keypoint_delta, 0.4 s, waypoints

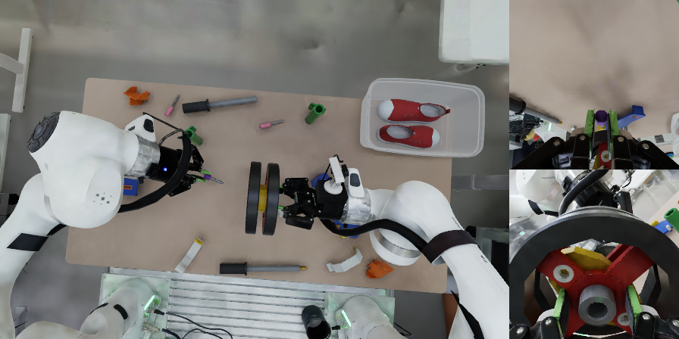R 36 609 -39, -100 0 8, 6 70 71, 58. L -134 658 18, 52 84 -14, 44 -12 89, 13. Camera 819, 0 100 5, 100 0 0

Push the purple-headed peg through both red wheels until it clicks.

R500500500502528529498472472 L535490444513488513539480532
